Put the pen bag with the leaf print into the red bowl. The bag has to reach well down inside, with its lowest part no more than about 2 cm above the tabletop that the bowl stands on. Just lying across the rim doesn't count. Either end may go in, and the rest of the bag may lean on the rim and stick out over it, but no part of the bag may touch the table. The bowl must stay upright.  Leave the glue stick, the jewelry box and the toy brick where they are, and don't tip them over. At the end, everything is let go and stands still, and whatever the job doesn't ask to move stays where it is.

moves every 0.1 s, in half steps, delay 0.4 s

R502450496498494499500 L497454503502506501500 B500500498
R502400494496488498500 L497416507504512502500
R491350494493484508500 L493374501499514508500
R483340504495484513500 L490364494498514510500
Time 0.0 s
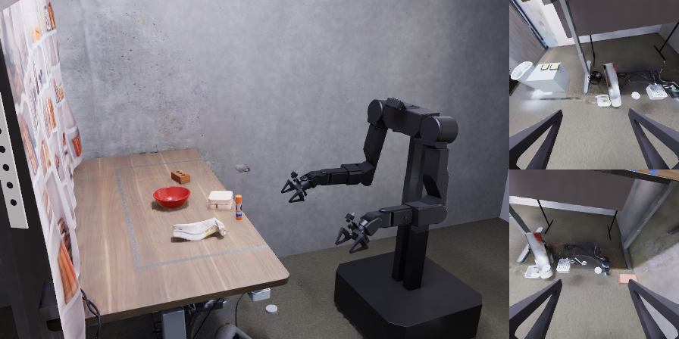C520 R542729788417550476465488593099e650710838 L596732662426552458459514590099e706710703

R484346507495486511500 L486360492498514510500
R492354503495486507500 L488362493498514510500
R492354503495486507500 L490364494498514510500
R492350503494486509500 L491368494499512508500
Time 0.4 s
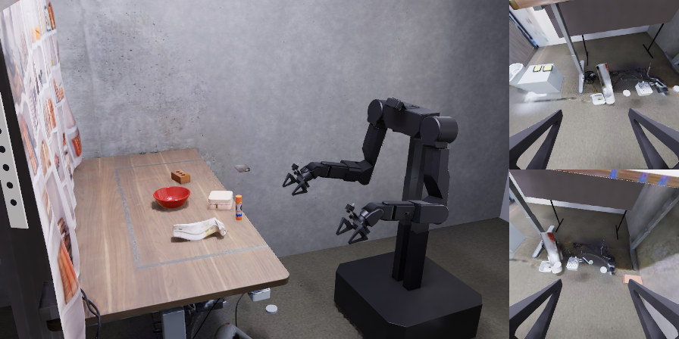C520 R544715785423553466455492589099e646708841 L595719666423555468468510594099e706708699

R491354505494488509500 L491366494499512508500
R494356504495488507500 L491366496499512508500
R495360502495486507500 L493368495499512508500
R495358502494486509500 L493370497500514511500
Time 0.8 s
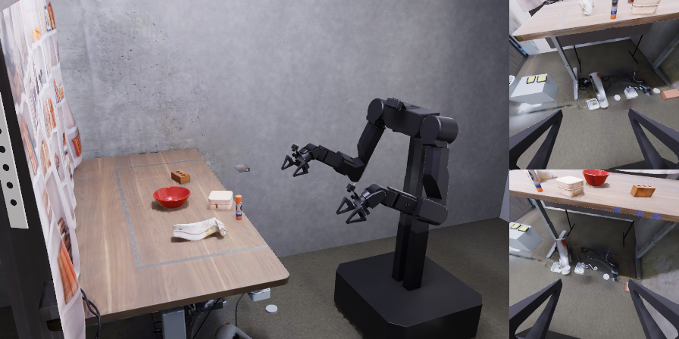C520 R544690784428553455445496583099e635704843 L593696668419554479479506598099e701705691

R496362505495488507500e412424531 L493372495499512508500
R497362503496488505500e410410541 L494376493500512506500e457434424
R498368506502486505500 L493372497501512509500e463422416
R499366497496484505500 L496380498494512504500
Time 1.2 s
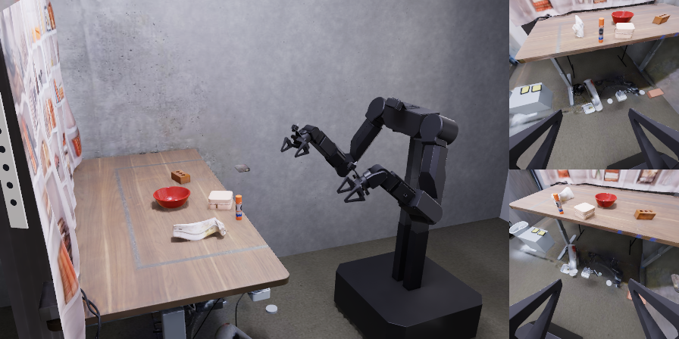C520 R544668782433551446436498577099e622698843 L591676669416553488488503599099e693700683

R497420497497492503500e455432527 L493408508499512504500
R491474507e484452550 L493438506499508504500e492444451
R497518514508502497500 L496468500e514448450
R500512504 L500478494495502496500
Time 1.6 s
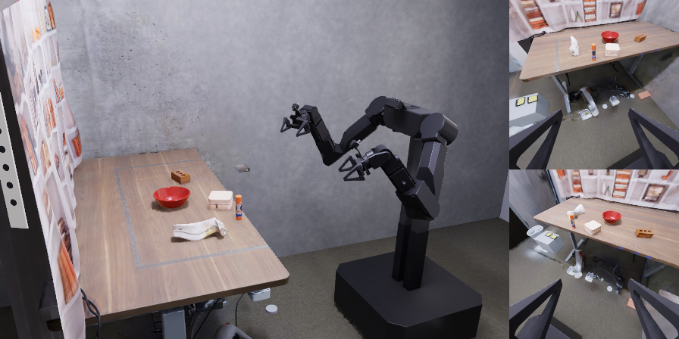C520 R545638782440548436427500568099e604681849 L590650669413549499499500600099e683688669

R503510499e504476538 L497472501
R500510500e503468551 L497478501500504500500e513462467
R499510513508502501500 L497484501e523454460
R498496504 L503488488494498498500
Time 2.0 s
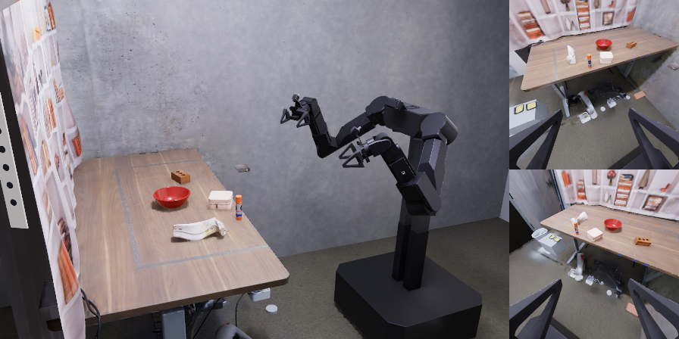C520 R544630782440546435426499567099e599672853 L589639671412548503504500600099e680678661

Re500466539 L499482497
R501500496e500456548 L496484505500504500500e511460472
R502504505506502500500 L496486505e513462473
R499486502 L503496488493498497500
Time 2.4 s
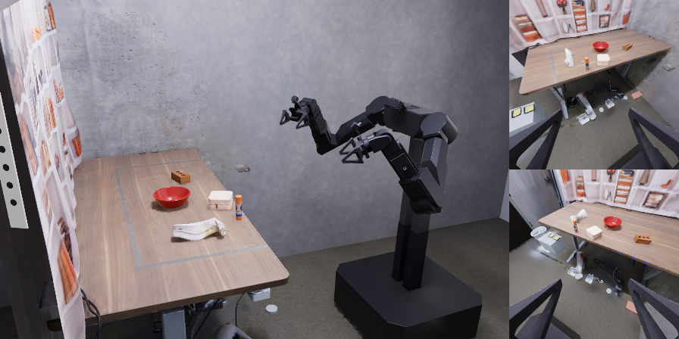C520 R543632783440548435426499567099e599668859 L589634671412547506506500600099e682671655

R501486496 L500498496
R501494498 L500498496
L500498496
L498498495
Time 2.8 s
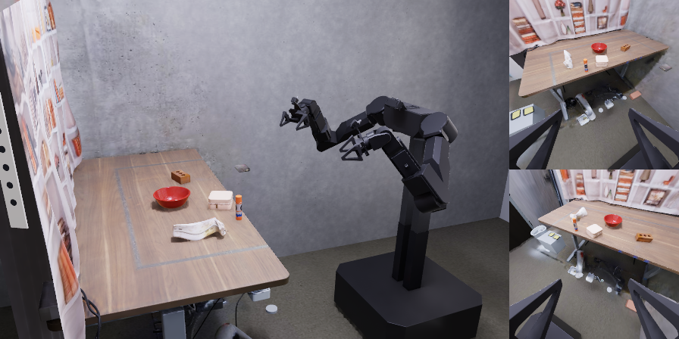C520 R543633783441548436426499568099e600665863 L589632672412547508509500600099e684666652

L499498497
hold
hold
hold
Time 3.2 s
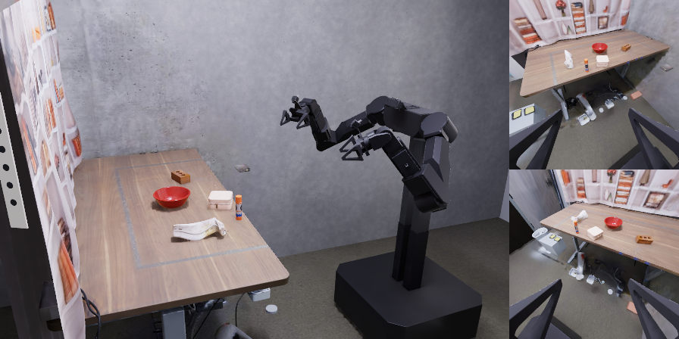C520 R544632782441547435426500567099e599665863 L589632672412547507508500600099e684666652

hold
B504498500
B509496500
B513494500
B517493500
B519492500
B519492500
B519491500
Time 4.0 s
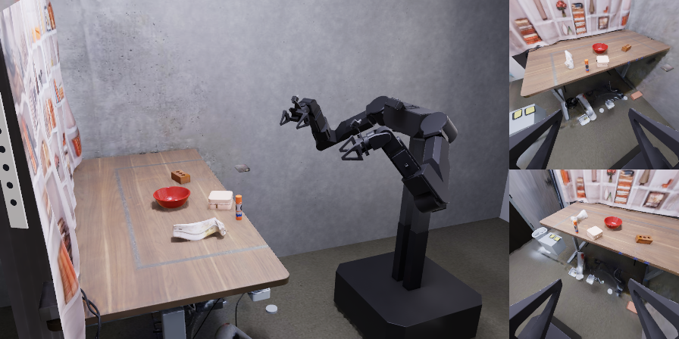C520 R543632782440547435426500568099e599664864 L589632672412546507508500600099e684666652

B519491500
B519491500
B519491500
B519491500
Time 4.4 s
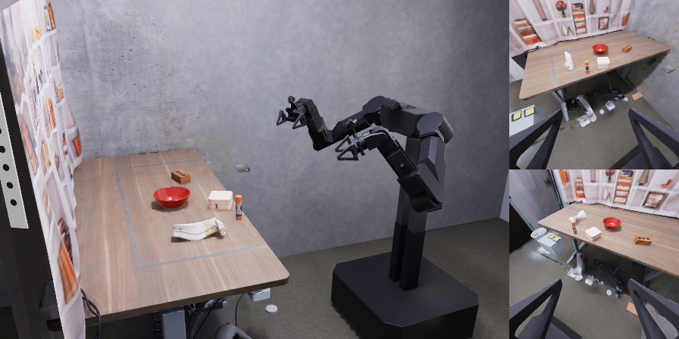C520 R538632782440547435426500568099e594664864 L584632671412546507508500600099e679666651

B519492500
B519492500
B519492500
B519491500
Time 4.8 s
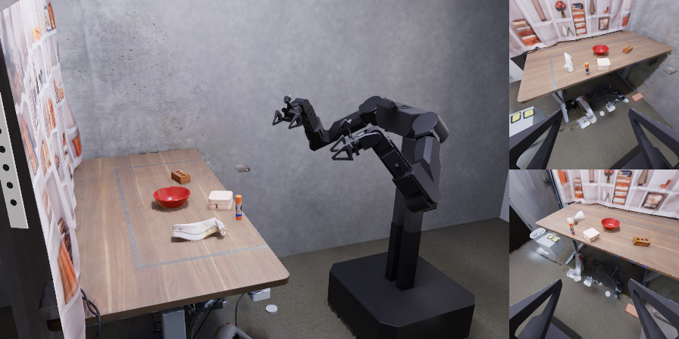C520 R533632782440547435426500568099e589664864 L579632672412546507508500600099e674666652

B519491500
B519491500
B519491500
B519492500
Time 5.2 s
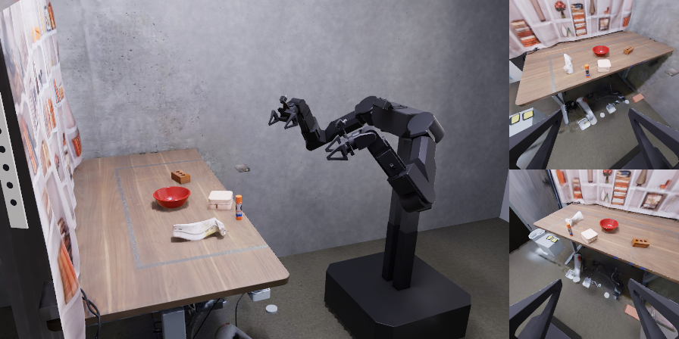C520 R529632782440547435426500568099e585664864 L575632672412546507508500600099e670666651

B519492500
B519492500
B518491500
B518491500
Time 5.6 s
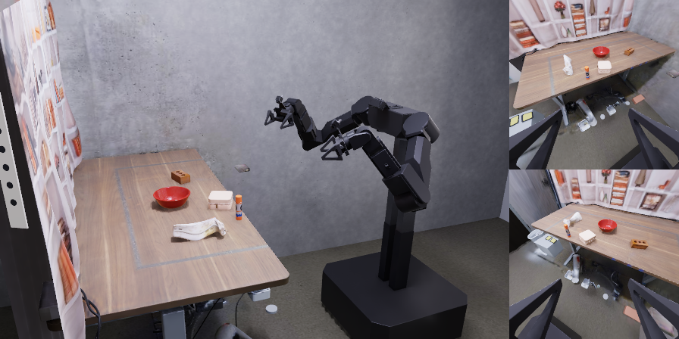C520 R524632782440547435426500568099e580664864 L570632672412546507508500600099e665666652

B518491500
B519491500
B519492500
B519492500
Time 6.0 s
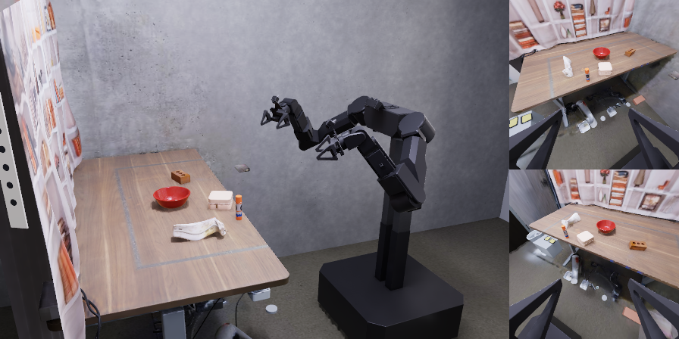C520 R519632782440547435426500568099e575664864 L565632672412546507508500600099e660666652

B519492500
B519491500
B519491500
B519491500
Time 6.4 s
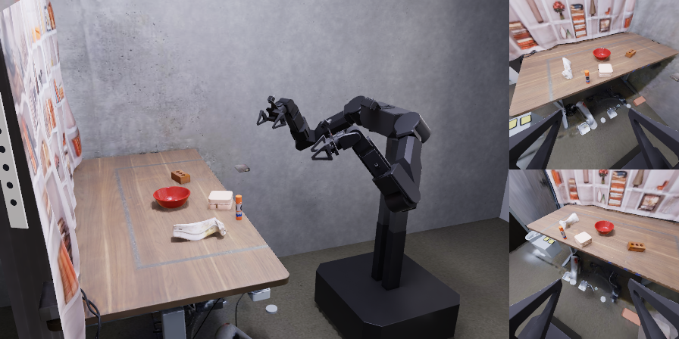C520 R514632783440547435426500568099e570664864 L559632672412546507508500600099e654666652

B519491500
B519491500
B519491500
B519492500
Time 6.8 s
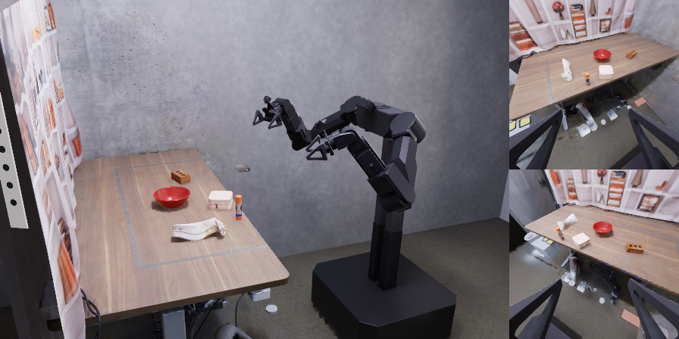C520 R509632783440547435426500568099e565664864 L554632672412546507508500600099e650666652

B519492500
B519492500
B519491500
B519491500
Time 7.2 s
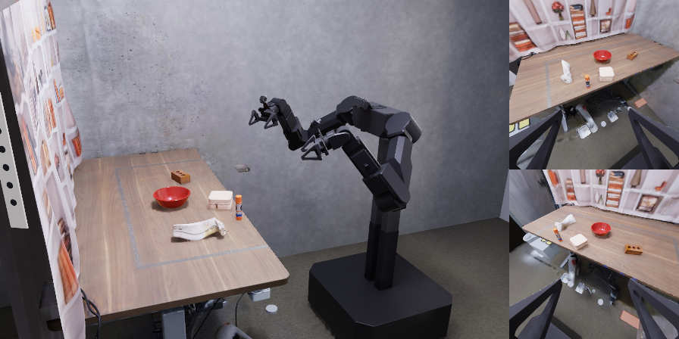C520 R504632783440547435426500568099e560664864 L549632672412546507508500600099e645666652

B519491500
B519491500
B519492500
B519492500
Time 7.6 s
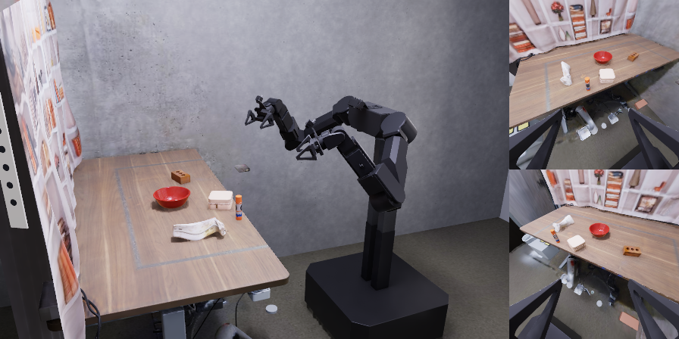C520 R499632783440547435426500568099e555664864 L545632672412546507508500600099e640666652

B519492500
B519491500
B518491500
B518491500
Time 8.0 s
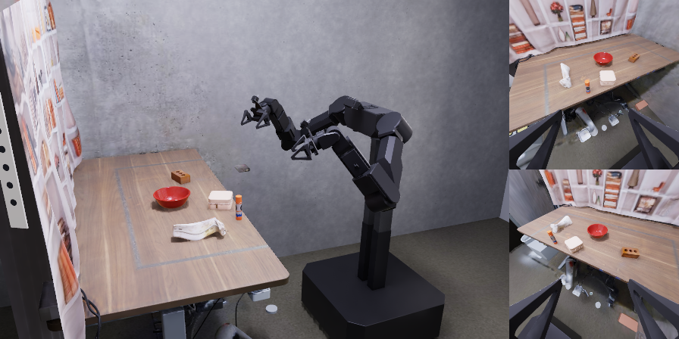C520 R494632783440547435426500568099e550664864 L540632672412546507508500600099e635666652

B518491500
B519491500
B519492500
B519492500
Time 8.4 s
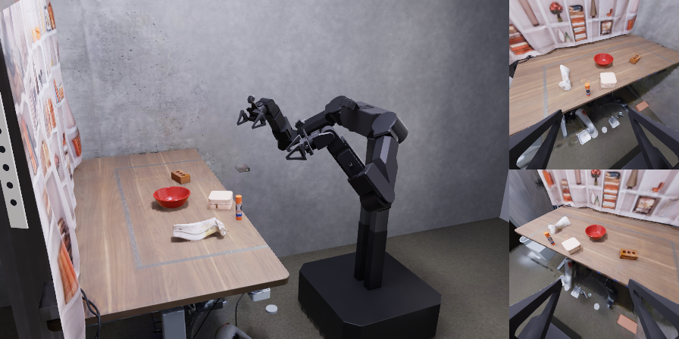C520 R489632783440547435426500568099e545664864 L535632672412546507508500600099e630666652

B519492500
B519491500
B519491500
B519491500
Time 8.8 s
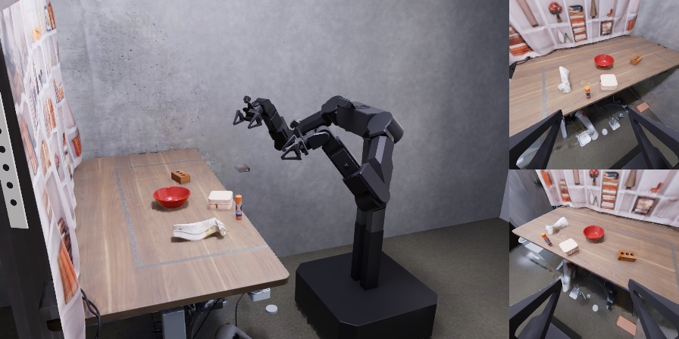C520 R485632783440547435426500568099e540664865 L530632672412546507508500600099e625666652

B519491500
B519491500
B519492500
B519492500
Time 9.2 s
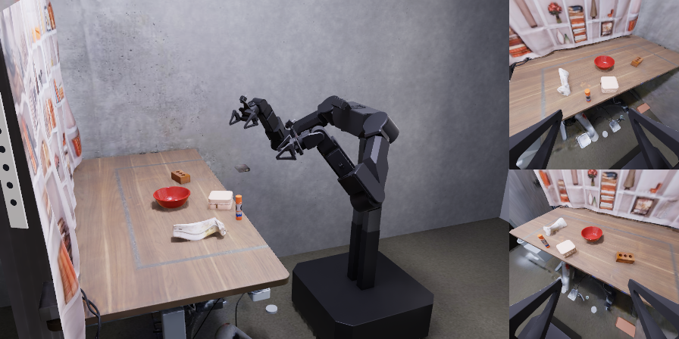C520 R480632783440547435426500568099e536664865 L525632672412546507508500600099e620666652

B519492500
B519491500
B519491500
B519491500
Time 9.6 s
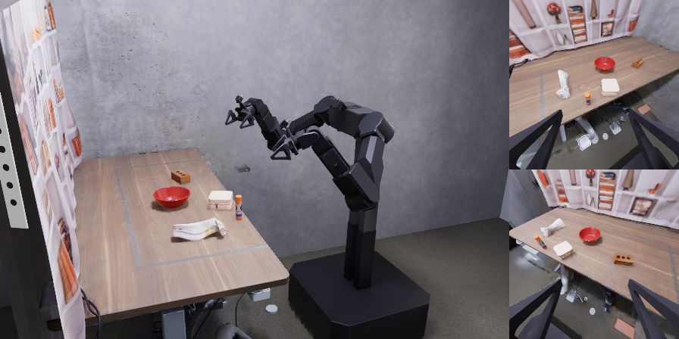C520 R475632783440547435426500568099e531664865 L520632672412546507508500600099e615666652

B519491500
B519492500
B519492500
B519492500
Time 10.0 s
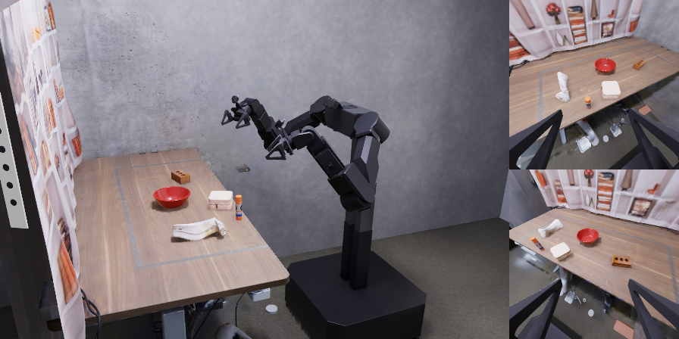C520 R470632783440547435426500568099e526664865 L515632672412546507508500600099e610666652

B519491500
B519491500
B519491500
B519491500
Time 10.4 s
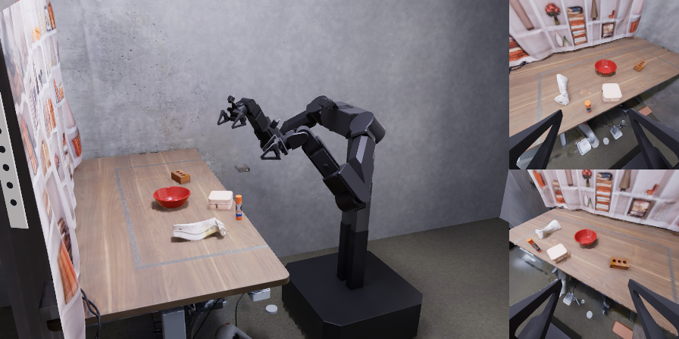C520 R466632783440547435426500568099e521664865 L511632672412546507508500600099e606666652

B519491500
B518491500
B518492501
B518492500
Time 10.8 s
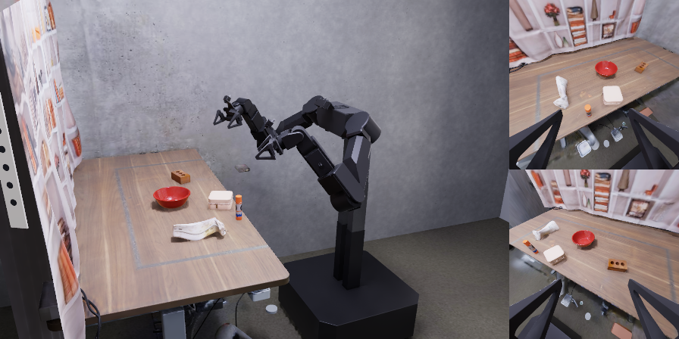C520 R460632783440547435426500568099e516664865 L505632672412546507508500600099e601666652

B519492500
B519492500
B519491500
B519491500
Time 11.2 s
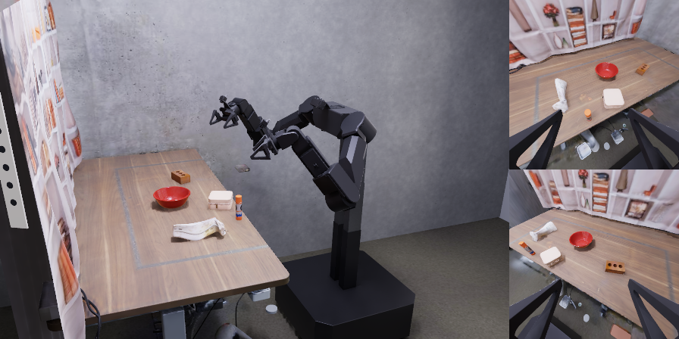C520 R455632783440547435426500568099e511664865 L501632672412546507508500600099e596666652

B519491500
B519491500
B519491500
B519491500
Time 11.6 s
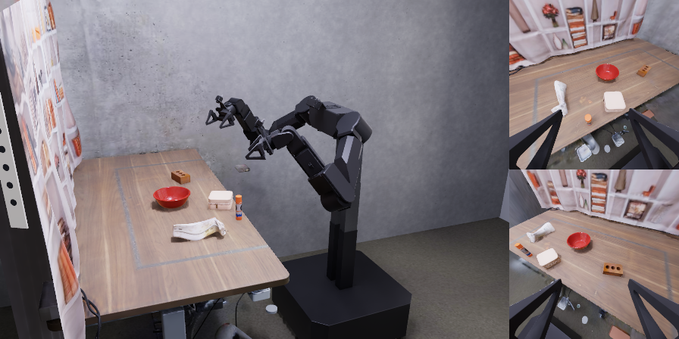C520 R451632783440547435426500568099e506664865 L496632672412546507508500600099e591666652

B519492500
B519492500
B519492500
B519491500
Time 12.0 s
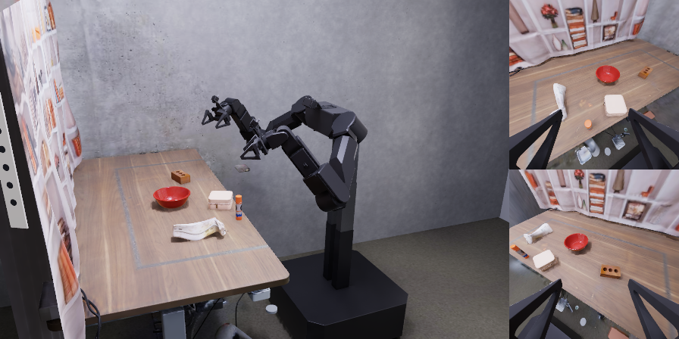C520 R446632783440547435426500568099e502664865 L492632673412546507508500600099e587666653

B519491500
B519491500
B519491500
B519492500
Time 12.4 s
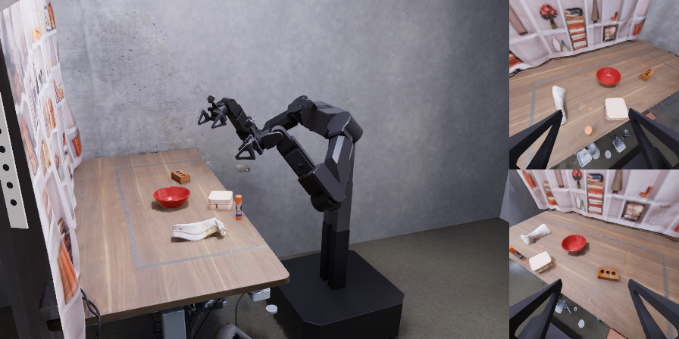C520 R441632783440547435426500568099e496664865 L486632673412546507508500600099e581666653

B519492500
B519492500
B519491500
B518491500
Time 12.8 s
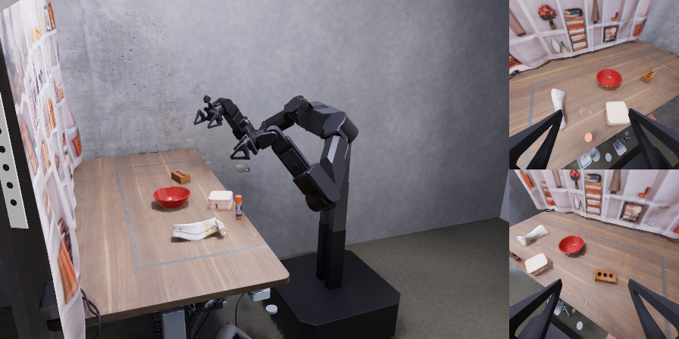C520 R436632783440547435426500568099e492664865 L481632673412546507508500600099e576666653

B518491500
B518491500
B519492500
B519492500
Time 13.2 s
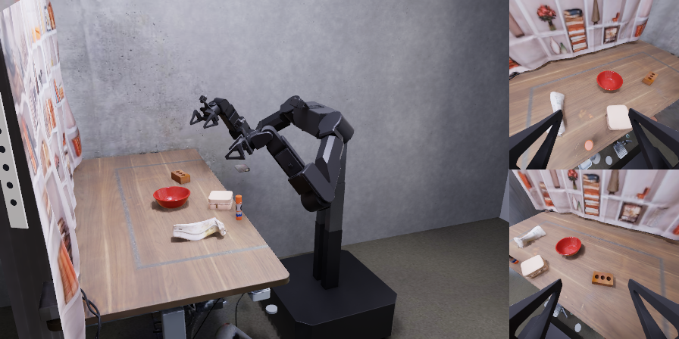C520 R431632783440547435426500568099e487664865 L476632673412546507508500600099e571666653

B519492500
B519491500
B519491500
B519491500
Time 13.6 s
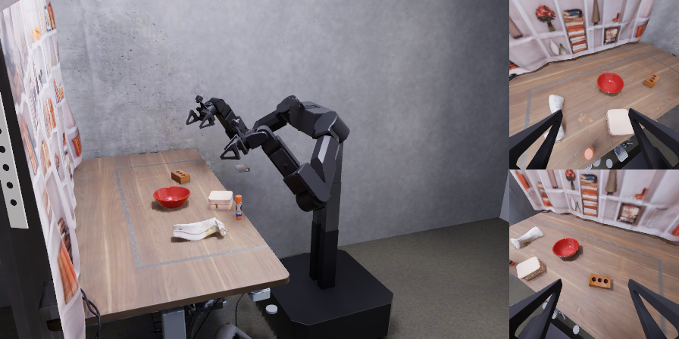C520 R426632784440547435426500568099e482664865 L471632673412546507508500600099e567666653

B519491500
B519491500
B519491500
B519492500
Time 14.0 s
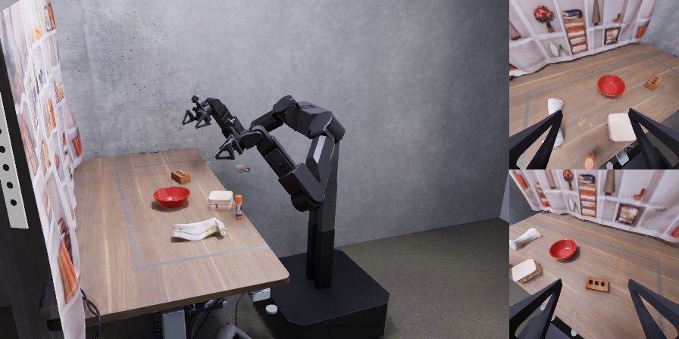C520 R421632784440547435426500568099e477664865 L467632673412546507508500600099e562666653

B519492500
B519492500
B519492500
B519491500
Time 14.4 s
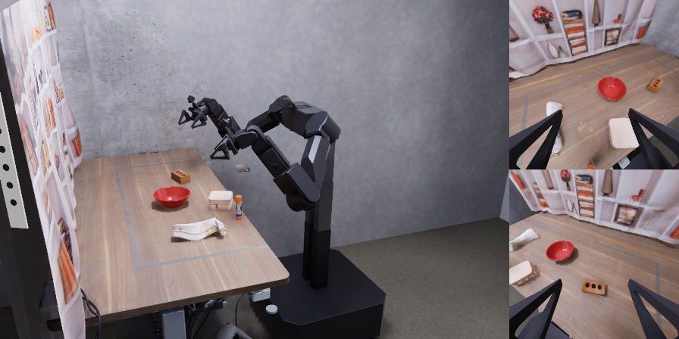C520 R416632784440547435426500568099e472664865 L462632673412546507508500600099e557666653

B519491500
B519491500
B519491500
B519491501
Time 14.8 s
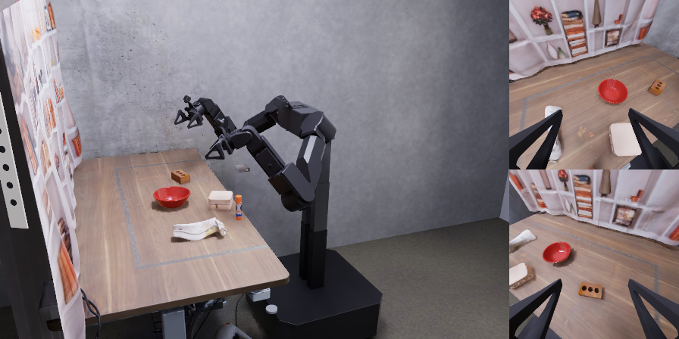C520 R411632784440547435426500568099e467664865 L457632673412546507508500600099e552666653

B519491500
B519492500
B514494500
B509495500
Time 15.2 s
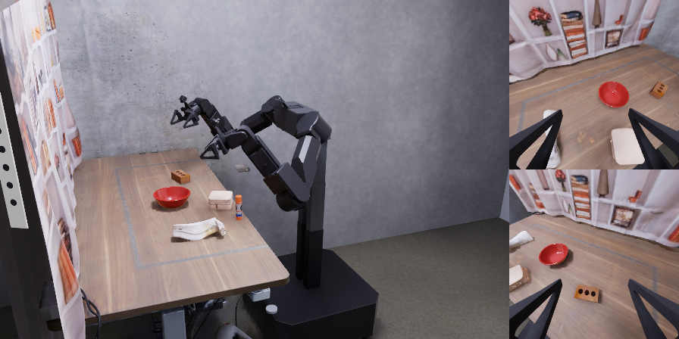C520 R406632784440547435426500568099e462664865 L452632673412546507508500600099e547666653

B505497500
hold
hold
hold
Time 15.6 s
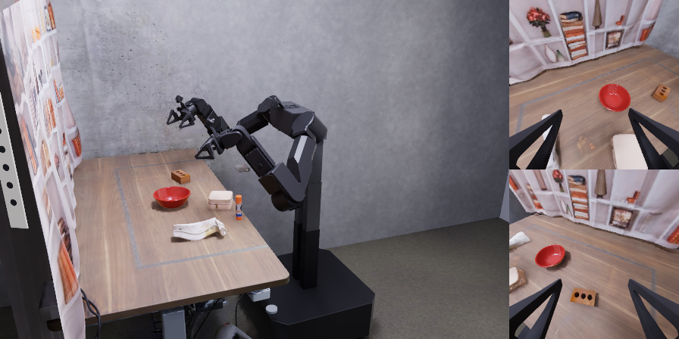C520 R402632784440547435426500568099e458664865 L447632673412546507508500600099e543666653

hold
L505518476502496490500
L512538453502490479500
L515548437503488475500e548456466
L517552436503488475500e556446462
L520558430497486469500
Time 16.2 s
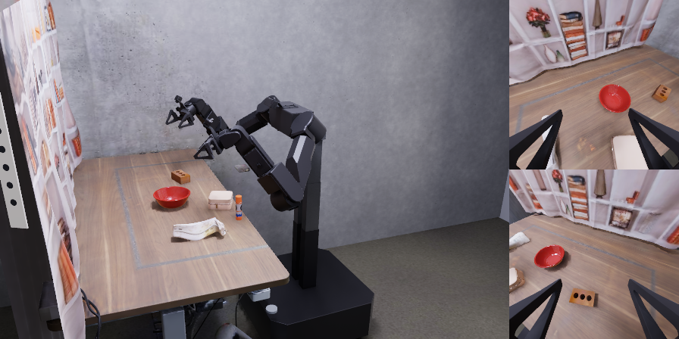C520 R401632784440547435426500568099e457664865 L447632673412547507508500600099e543665652

L513546441502488475500
L512546444503490476500e528456479
L517550438502488473500e534446475
L520548428498486473500
